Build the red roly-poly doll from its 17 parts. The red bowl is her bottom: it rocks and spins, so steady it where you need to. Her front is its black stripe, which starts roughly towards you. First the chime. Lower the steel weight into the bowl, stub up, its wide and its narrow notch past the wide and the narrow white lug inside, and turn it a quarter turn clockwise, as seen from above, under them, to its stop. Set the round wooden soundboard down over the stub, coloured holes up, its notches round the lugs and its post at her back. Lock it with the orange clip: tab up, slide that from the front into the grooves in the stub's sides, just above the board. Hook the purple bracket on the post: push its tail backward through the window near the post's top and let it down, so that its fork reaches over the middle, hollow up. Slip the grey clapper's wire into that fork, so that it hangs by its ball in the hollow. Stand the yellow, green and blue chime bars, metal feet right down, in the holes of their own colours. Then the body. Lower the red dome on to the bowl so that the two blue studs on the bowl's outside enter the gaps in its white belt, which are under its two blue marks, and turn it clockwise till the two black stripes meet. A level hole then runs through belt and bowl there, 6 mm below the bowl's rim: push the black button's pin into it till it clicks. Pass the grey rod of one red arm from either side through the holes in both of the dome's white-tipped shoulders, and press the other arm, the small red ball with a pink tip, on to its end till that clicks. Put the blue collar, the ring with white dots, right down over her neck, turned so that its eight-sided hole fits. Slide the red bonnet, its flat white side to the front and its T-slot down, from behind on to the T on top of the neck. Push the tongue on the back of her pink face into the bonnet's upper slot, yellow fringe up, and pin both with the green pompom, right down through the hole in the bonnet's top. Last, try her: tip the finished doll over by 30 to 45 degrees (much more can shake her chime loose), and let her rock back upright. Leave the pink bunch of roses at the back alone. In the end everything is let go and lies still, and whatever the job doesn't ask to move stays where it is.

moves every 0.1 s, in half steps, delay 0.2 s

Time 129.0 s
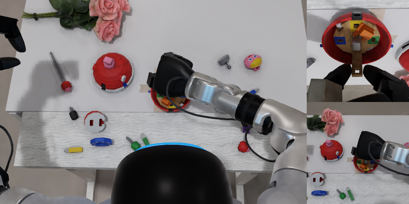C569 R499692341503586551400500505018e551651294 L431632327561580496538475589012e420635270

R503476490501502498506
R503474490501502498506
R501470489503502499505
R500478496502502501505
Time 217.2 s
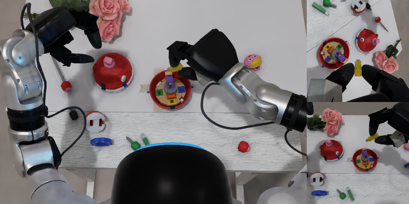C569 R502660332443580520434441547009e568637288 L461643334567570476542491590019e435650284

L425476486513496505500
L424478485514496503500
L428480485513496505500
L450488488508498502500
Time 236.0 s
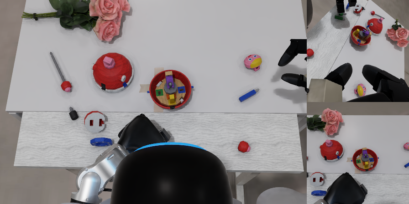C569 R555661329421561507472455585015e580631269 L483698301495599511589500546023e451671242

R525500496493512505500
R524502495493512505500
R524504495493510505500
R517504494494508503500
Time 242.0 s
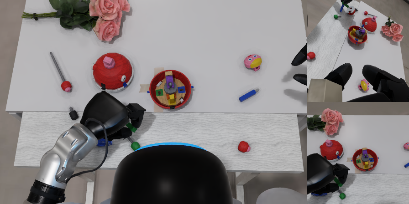C569 R561660328418556511483458589015e581630267 L476682308543590494571470563009e433663250

L490464543485474466495
L492468543483474465495
L492470543483474465495
L491480532489482478495
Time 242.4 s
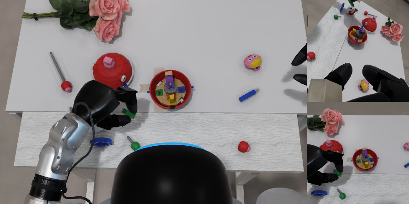C569 R561660328418556511483458589015e581630267 L476677314561578492555465575009e435665253

L492488518496490491495
L492492510
L493492508
L495490509
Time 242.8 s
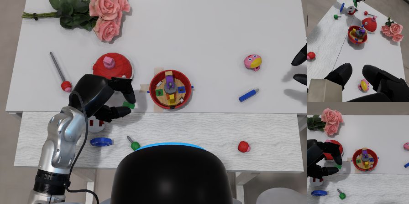C569 R561660328418556511483458589016e581630267 L476675317571570491545465582009e437666255

L495490509
L494492506
L496496503
hold
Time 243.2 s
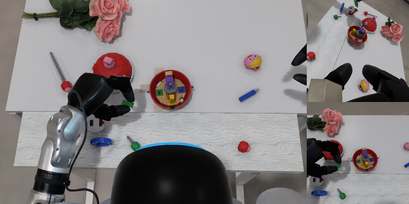C569 R561660328418556511483458589016e581630267 L475674318571570493544464582009e437666255

hold
hold
L510502510494494490495
L519506520487488479495
L524512527480482470495
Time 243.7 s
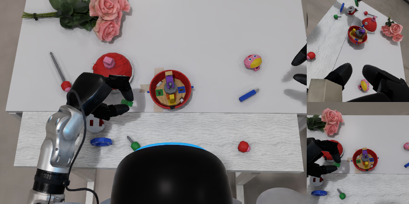C569 R561660328418556511483458589016e581630267 L475673319572570493543464583009e438666256

L526518528477482471495
L529518530477482471495
L533520532477482471495
L533524535477482471495
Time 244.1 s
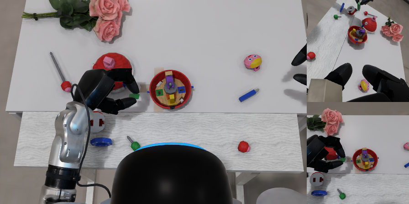C569 R561660328418556511483458589016e581630267 L479674324583556495528466589009e443668258

L535526536477482471495
L534528533479484472495
L533528527481486473495
L526522519485490482495
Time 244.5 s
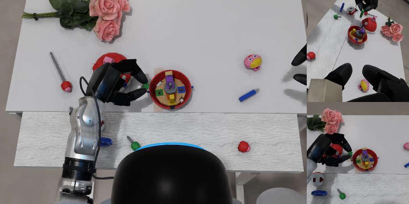C569 R561660328418556511483458589016e581630267 L484677330592540500512473596009e449670262

L520520513486490483495
L516518511486490483495
L517518510487492482495
L514512508491494488495
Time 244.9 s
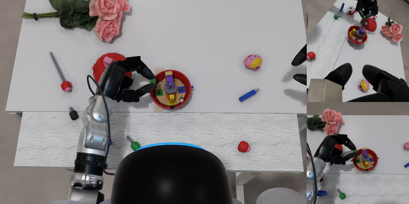C569 R561660328418556511483458589016e581630267 L487680334596528505501481598009e454671264

L511514504492496489495
L512514502492496486495
L513516501491494483495
L513514501493494484495
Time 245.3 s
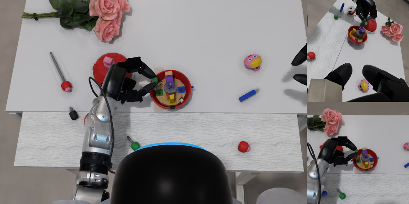C569 R561660328418556511483458589016e581630267 L488683335598520509494487599009e457671264

L512508500496498491495
L511504497
L511500497
L511498497
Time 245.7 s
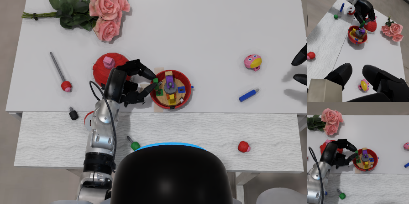C569 R561660328418556511483458589016e581630267 L488685336598513513488492599009e459672264

L512498495
L512498495
L511498497
L508500498
L505502498
hold
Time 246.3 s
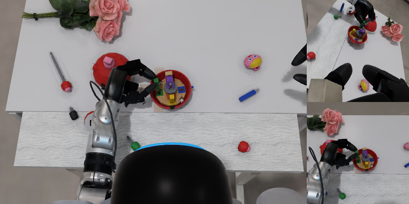C569 R561660328418556511483458589016e581630267 L489685336598513512489492599009e459672264

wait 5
L502498501
L500504500
L500510500
L500514500
L500516500
